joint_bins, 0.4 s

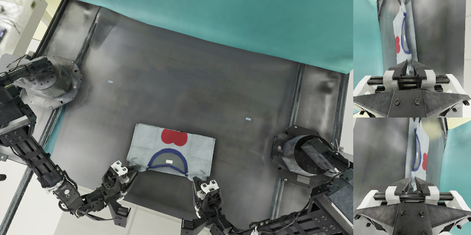R joints 56 24 27 -59 67 70, -190 -137 53, 54 59 -60, 65 16 74, 11. L joints -49 38 2 55 75 -61, -213 62 51, 64 -49 -59, -66 3 -75, 12. Camera -167 -59 804, 22 6 -97, 29 -96 1

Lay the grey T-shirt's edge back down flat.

128 129 127 129 129 128 78 128 128 128 128 128 129 79
